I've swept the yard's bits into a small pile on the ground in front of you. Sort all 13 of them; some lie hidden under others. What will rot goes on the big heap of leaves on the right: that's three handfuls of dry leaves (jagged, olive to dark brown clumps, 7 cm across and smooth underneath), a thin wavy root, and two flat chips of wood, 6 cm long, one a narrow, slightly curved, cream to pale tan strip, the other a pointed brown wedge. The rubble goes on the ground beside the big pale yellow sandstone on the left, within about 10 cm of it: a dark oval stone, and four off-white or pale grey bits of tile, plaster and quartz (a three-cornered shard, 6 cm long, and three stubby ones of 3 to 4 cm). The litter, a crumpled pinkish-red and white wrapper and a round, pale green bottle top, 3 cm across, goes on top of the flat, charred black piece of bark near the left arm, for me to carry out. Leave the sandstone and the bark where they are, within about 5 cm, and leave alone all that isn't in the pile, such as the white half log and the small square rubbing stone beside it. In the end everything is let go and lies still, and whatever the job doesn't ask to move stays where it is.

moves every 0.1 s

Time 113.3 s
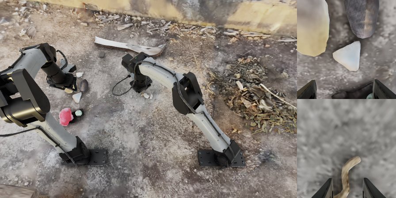C564 R488688351497600503580501560033 L396669344501600498599499485061

R499499501500500500494 L502486494
R499498501501500501494 L502489494
R500499500500500500488 L502489495
R502500499500500500488 L502489496
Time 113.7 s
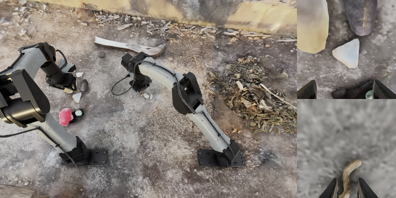C564 R487688352496600504580501560023 L396668343501600498599499485061

R502500498499500499488 L501491497
R502500498499500499491 L501495498
R502499499500500500493
R501499499500500500495
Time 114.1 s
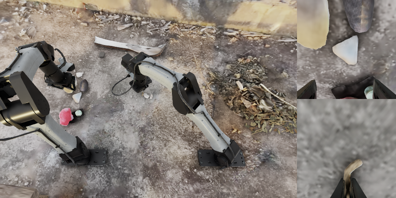C564 R487688351497600503580501560008 L397666343501600499599499485061

R501499499500500500495
R502499499500500500495
R501499499500500500495
R501499499500500500504
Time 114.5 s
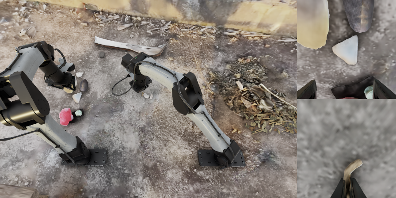C564 R487688351496600504580501560007 L397666343501600499599499485061

hold
hold
hold
R502484499501500501500
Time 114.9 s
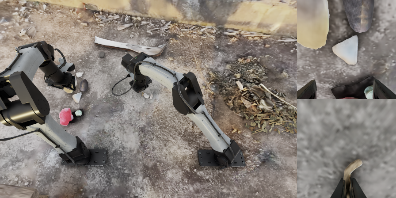C564 R487688351496600504580501560007 L397666343501600499599499485061

R504469500502500502500
R505461500502500502500
R515455501502500502500
R524452503502501502500
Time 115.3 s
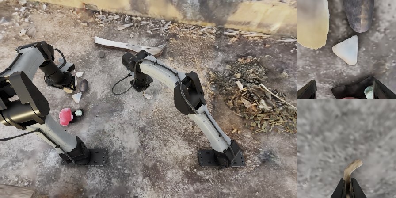C564 R489683349498600502580500560007 L397666343501600499599499485061

R530454503501501501500
R539465505500502501500
R545478505500503501500
R547487502500503501500
